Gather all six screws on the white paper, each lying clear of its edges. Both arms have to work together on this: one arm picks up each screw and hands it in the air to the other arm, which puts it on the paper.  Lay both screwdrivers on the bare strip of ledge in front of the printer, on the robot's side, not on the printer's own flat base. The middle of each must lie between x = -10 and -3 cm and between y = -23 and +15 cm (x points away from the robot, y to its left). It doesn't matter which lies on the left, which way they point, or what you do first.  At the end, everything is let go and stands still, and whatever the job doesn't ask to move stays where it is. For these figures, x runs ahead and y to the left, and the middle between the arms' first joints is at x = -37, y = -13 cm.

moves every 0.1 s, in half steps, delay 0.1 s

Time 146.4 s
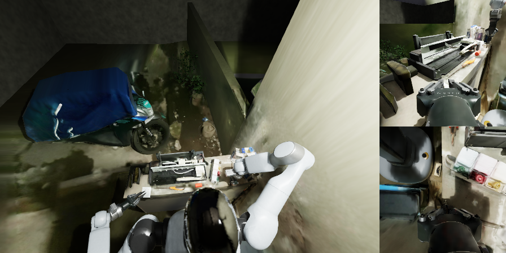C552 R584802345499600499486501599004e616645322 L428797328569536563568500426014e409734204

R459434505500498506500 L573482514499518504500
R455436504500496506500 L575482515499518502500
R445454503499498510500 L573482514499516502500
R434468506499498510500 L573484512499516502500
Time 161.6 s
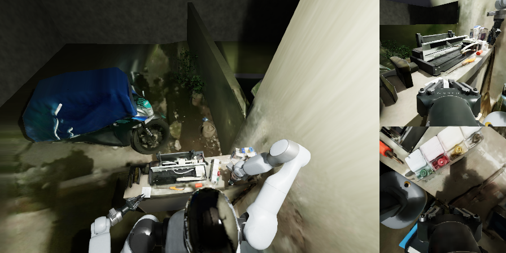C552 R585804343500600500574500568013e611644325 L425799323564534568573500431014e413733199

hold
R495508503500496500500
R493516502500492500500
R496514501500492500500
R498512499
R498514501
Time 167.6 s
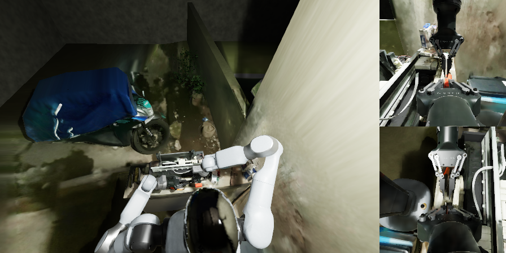C552 R509791341466594493479500598005e594653338 L506788341587545519521500402014e403753245

L500504500
L500504500
L500504500
L500504500
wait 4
L504502501
L508506502
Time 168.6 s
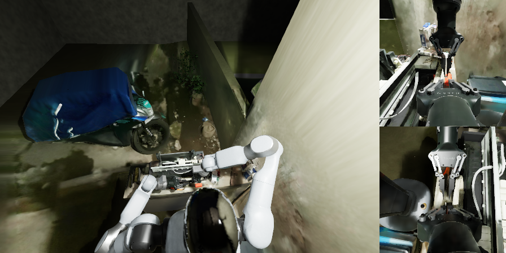C552 R509791341466594493479500598005e595653338 L506788341587546519521500402014e403753246

L506504500
L506504500
L508506500
L508506500
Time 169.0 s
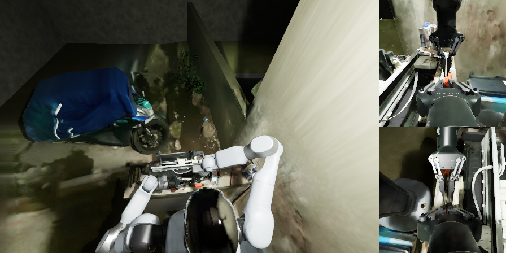C552 R509791341466594493479500598005e595653338 L507789341587546519521500402014e403754246

L504502501500502500495
L499500502500500500495
L502498501500500500495
L504500499
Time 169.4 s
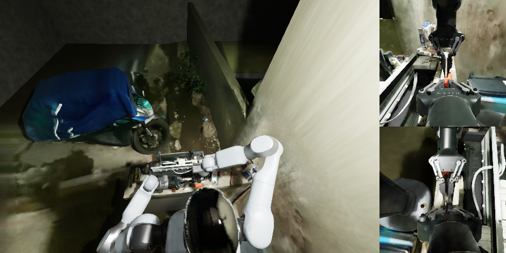C552 R509791341466594493479500598005e595653338 L508790342587546518520500402010e404754247

L504498499500500500495
L502498501500500500495
hold
hold
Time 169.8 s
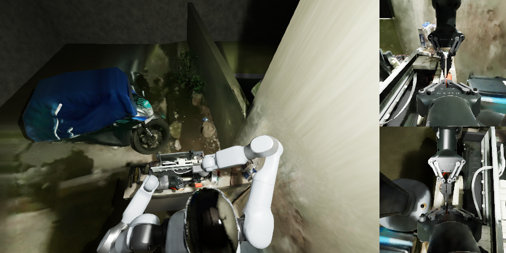C552 R509790341466594493479500598005e595653338 L509790342587546518521500402003e404755247

hold
hold
L500498500500500500507
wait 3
R500500500500500500514
R500500500500500500509
R500500500500500500505
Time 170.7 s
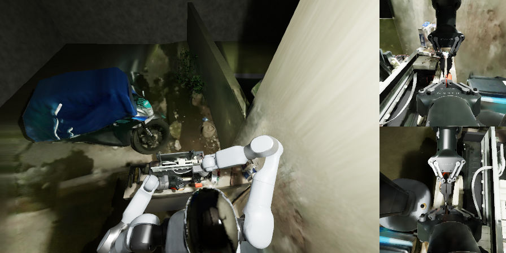C552 R509790342466594493479500598010e595653338 L509790342587546518521500402003e404755247

hold
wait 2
R506490500498500506500 L490496497
R513482499497500510500 L482492497
R528464504497502520500 L463488492500498500500
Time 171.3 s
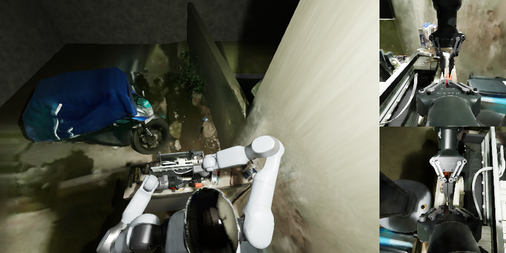C552 R509790341465593492479500598013e596653338 L508789342587546518521500402003e404754246

R534450503494500527500 L449486488
R536458506495502524500 L437494487501492498500
R523470506498502516500 L432502489501486498500
R512484503498502508500 L429510486501484498500
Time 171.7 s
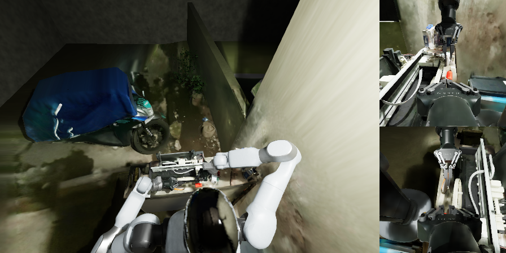C552 R514782341451586489478500598013e611652330 L499786340587544521523501403003e400749241

R505494504 L429510488501484498500
L429512488501482498500
L428514490501482498500e516480436
L429514488501482498500e521484441
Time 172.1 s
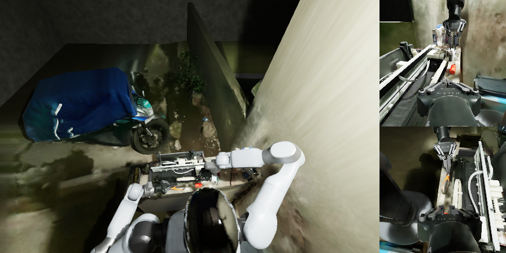C552 R516780341448584488479501598013e614653328 L483788338584542533536501407003e399743226

L429512488501482496500
L429512488499482496500
L427516488499484498500
L427514488501484498500
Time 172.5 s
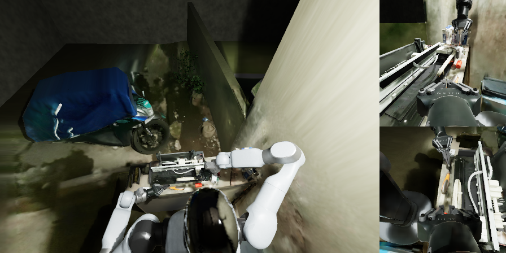C552 R516780341448584488479501598013e615653328 L471789336581540542546501411003e403740216

L426514490501482498500
L427516488499482498500
L427514488499482498500
L427514488501482496500
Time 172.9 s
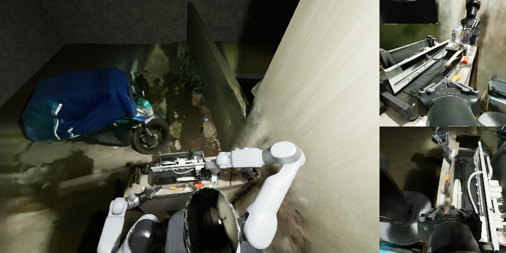C552 R516780341448584488479500598013e615652328 L455791334576538553557501418003e407737208

L427514488501482496500
L425516487499482498500
L425514487499482498500
L430518484501484498500e523506486
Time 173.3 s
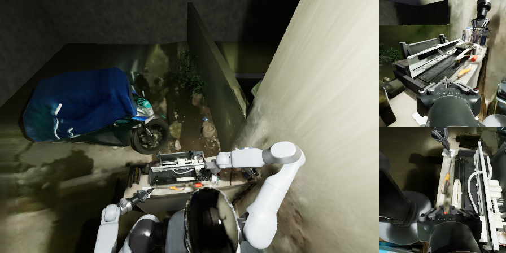C552 R516780341448584488479500598013e615652328 L440792333570535562566501425003e411736204

L432522483501486498500e522510489
L442536484499490498500
L451546482499494498500
L462554479
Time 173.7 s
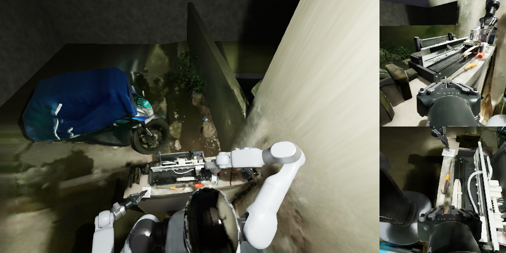C552 R516780341448584488479500598013e615652328 L428797330565534568572501431003e414737202

L467556478
L476544483
L483532487
L493516494500500500514
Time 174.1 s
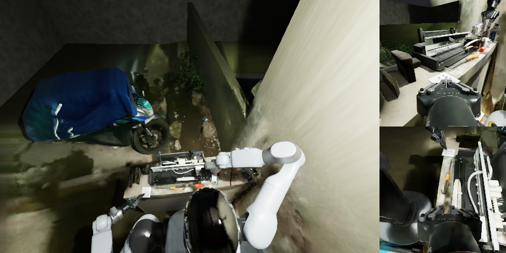C552 R516780341448584489479500598013e615652328 L423806327565534568573500431003e413739205

L499508498500500500512
L501504498498500499509
L501504496
L501504496
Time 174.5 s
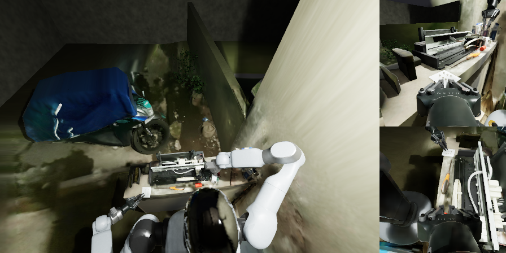C552 R516780341448584489479500598013e615652328 L422807326564534569573500432013e413740205

L501504496
L501504496
L496498491
L490494485
L474482474
L467474470
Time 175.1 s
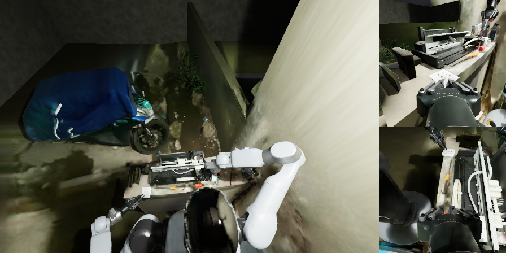C552 R516780341448584489479500598013e615652328 L421806325565534568573499431013e413739204

L472482475e481464486
L479486479e479464488
L481488478
L481490480
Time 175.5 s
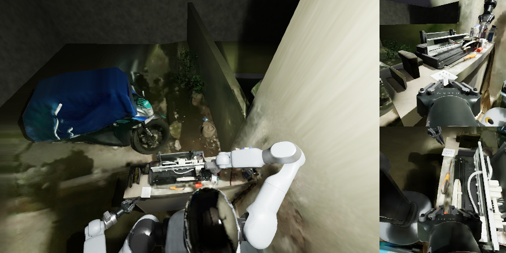C552 R516780341448584489479500598013e615652328 L416802319565534568573499431013e410732202

L483490487
L487492488e485474494
L490494491e481470495
L493498490
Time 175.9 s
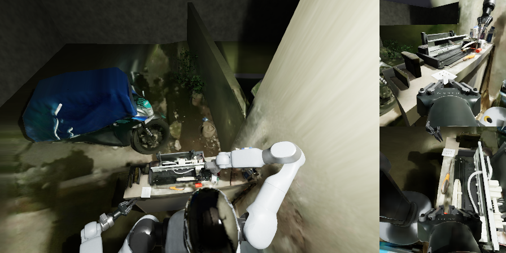C552 R516780341448584489479500598013e615652328 L413799317565534568573500431013e409729200

L494498490
L492496492
L490494493e488480497
L491496493e486478498
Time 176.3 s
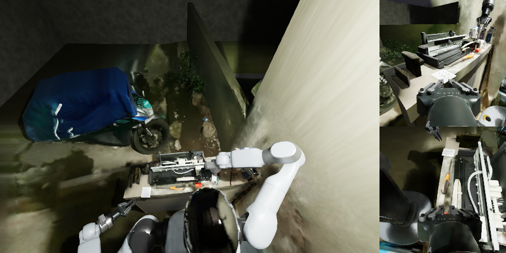C552 R516780341448584489479500598013e615652328 L412799315565534568573499431013e407727200

L497500497
hold
hold
hold
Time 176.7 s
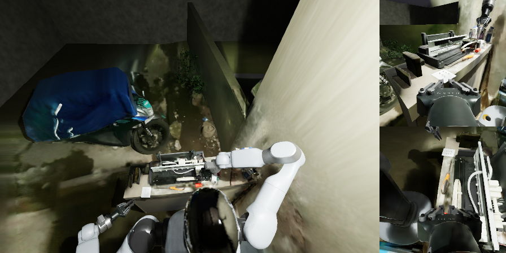C552 R516780341448584489479500598013e615652328 L411798314565534568573500431013e405724200

hold
hold
hold
hold
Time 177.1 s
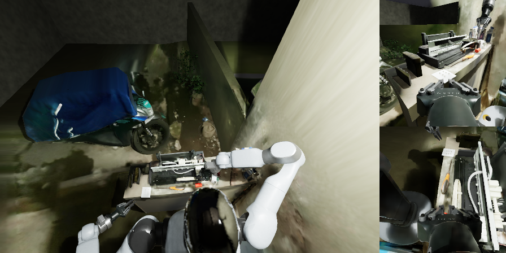C552 R516780341448584489479500598013e615652328 L411798314565534568573500431013e405724200

hold
hold
hold
hold
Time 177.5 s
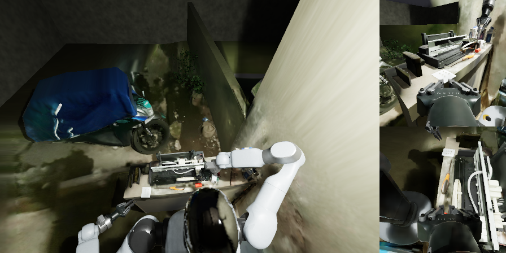C552 R516780341448584489479500598013e615652328 L411798314565534568573500431013e405724200

hold
hold
hold
hold
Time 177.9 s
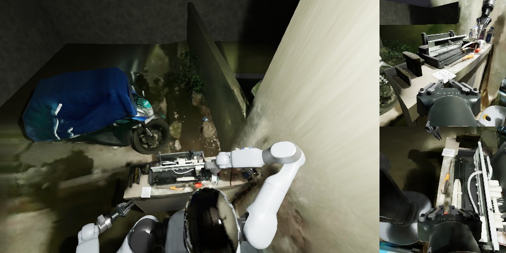C552 R516780341448584489479500598013e615652328 L411798314565534568573500431013e405724200

done
